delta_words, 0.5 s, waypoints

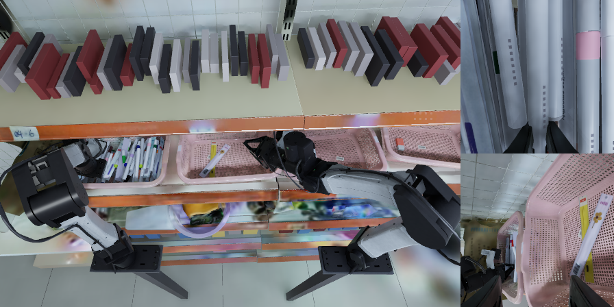R 58 698 479, -72 34 60, 41 91 -2, 46. L -506 839 476, -28 91 29, 95 32 -8, 11. Camera 867, -1 84 55, 100 1 0

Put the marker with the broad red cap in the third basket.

R right 0 tipaway 0 open 1 L right 85 up 86 near 36 tipaway 10 cw 2 tipright 8 close 11
